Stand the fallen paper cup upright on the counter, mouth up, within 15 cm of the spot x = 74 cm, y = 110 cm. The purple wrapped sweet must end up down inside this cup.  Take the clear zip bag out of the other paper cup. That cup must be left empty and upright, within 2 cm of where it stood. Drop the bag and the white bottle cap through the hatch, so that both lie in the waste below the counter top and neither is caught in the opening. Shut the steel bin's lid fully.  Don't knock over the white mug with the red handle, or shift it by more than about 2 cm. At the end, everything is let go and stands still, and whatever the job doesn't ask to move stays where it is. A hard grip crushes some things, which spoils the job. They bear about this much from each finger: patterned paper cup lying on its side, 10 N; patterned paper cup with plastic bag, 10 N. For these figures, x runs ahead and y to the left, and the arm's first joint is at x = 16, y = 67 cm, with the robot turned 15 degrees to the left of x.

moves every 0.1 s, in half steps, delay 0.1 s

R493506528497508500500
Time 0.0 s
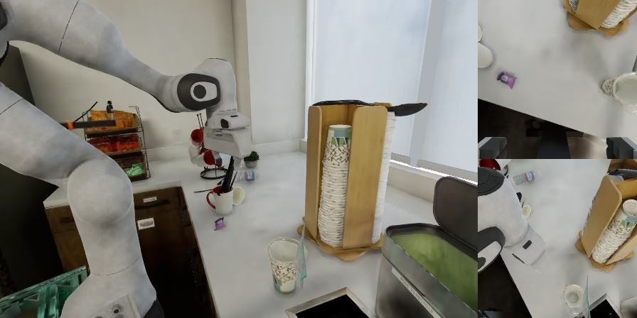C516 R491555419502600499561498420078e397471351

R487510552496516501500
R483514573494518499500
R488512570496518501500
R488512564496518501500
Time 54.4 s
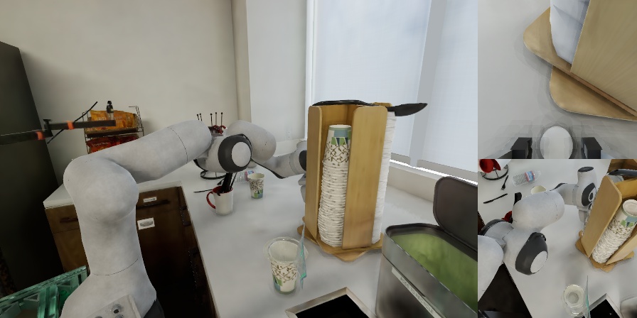C516 R589627482524593470423499436038e486547424

R503510498
R503502500
hold
hold
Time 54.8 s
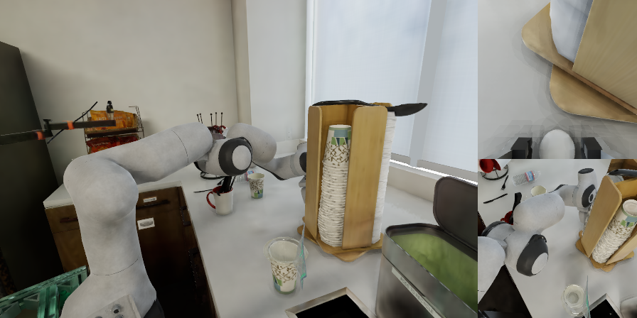C516 R589628481524593471423499436038e486549423

hold
R500506500
R500508500
R501508502
R501504502
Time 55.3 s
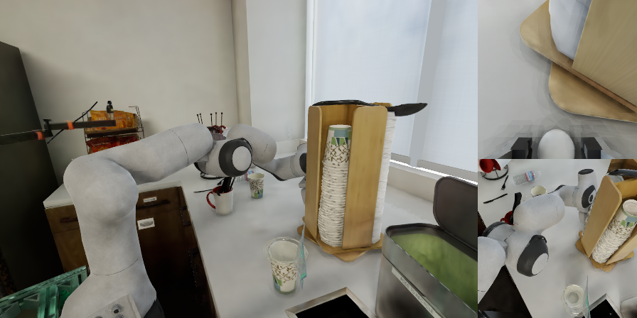C516 R589629481523593471423499436038e486549423

R502504499
R502504499
R500506500
R501506502
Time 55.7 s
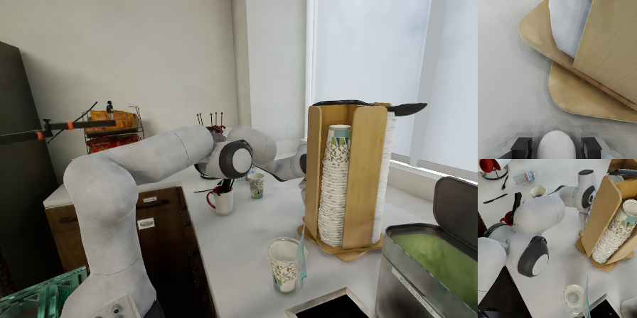C516 R589630481523593471423499436038e487551423

R501506502
R501506502
R500506500
R500500500
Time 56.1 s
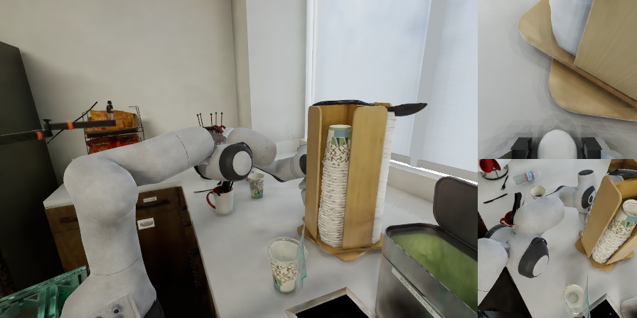C516 R589631481523593470423499436038e487552423

hold
hold
hold
hold
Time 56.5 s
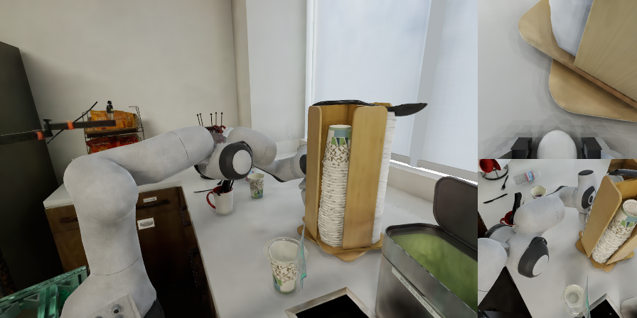C516 R589631481523593471423499436038e487552423

R500500500500500500495
R500500500500500500495
R500500500500500500491
R500500500498500501491
R500500500498500501491
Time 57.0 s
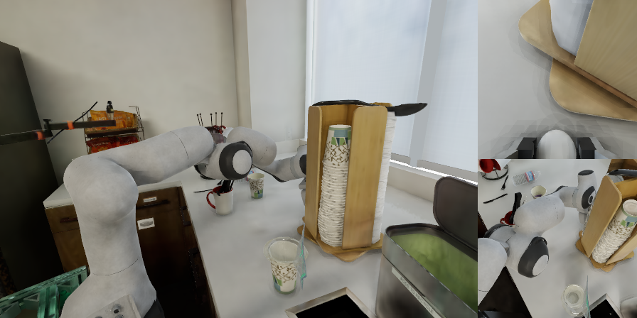C516 R589631481523593471423499436029e487552423

R500500500500500500491
R502500499502500499495
R500500497500500500495
R498500501498500501495
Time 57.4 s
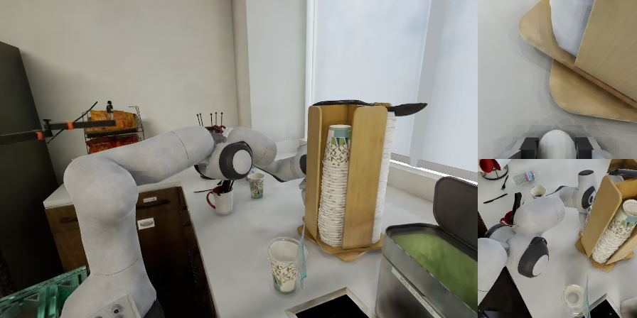C516 R589631481523593471423499436027e487552423

R500500503499500498506
hold
hold
hold
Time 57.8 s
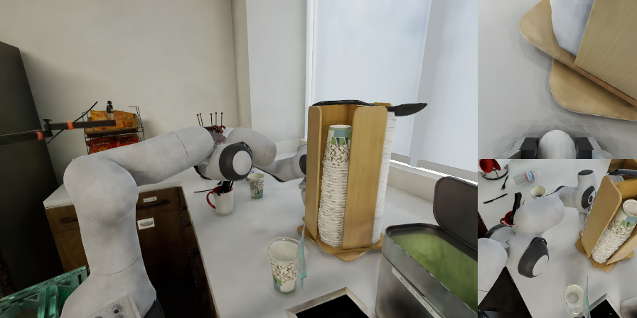C516 R589631481524593470423499436027e486552423

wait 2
R500490500
R498478501
R496470505
R493468508
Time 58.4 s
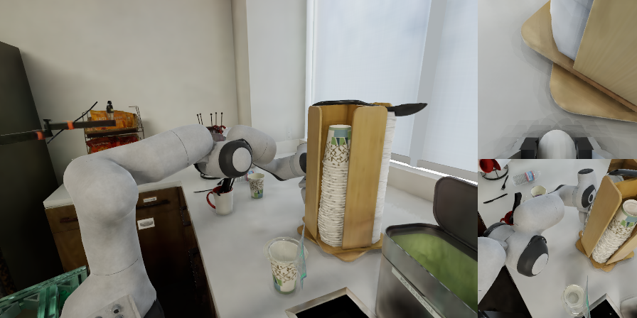C516 R589628481524592470423499436027e486549424

R482450513
R470428517
R448410511501498502500
R434416495
